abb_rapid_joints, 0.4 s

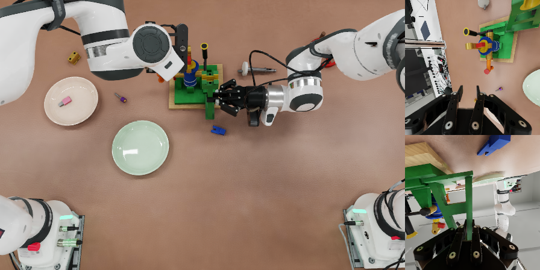R joints 16 35 18 -131 119 102 16, 367 -6 155, 0 100 7, -99 -1 14, 16. L joints -26 2 -21 -127 48 135 11, 483 172 261, 55 17 -82, -84 6 -54, 39. Camera -66 13 1039, 33 1 -94, -2 -100 -2
T_ROB_R: MoveAbsJ [15.9,35.0,18.0,-130.7,119.3,101.9,16.2], vmax, fine, tool0;
T_ROB_R: g_MoveTo 15.6;
T_ROB_L: MoveAbsJ [-25.7,1.6,-20.6,-126.5,47.9,134.7,11.5], vmax, fine, tool0;
T_ROB_L: g_MoveTo 38.8;

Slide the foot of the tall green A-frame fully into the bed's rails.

T_ROB_R: MoveAbsJ [16.0,36.2,17.3,-128.7,118.4,101.6,17.0], vmax, fine, tool0;
T_ROB_R: g_MoveTo 0.2;
T_ROB_L: g_MoveTo 39.1;
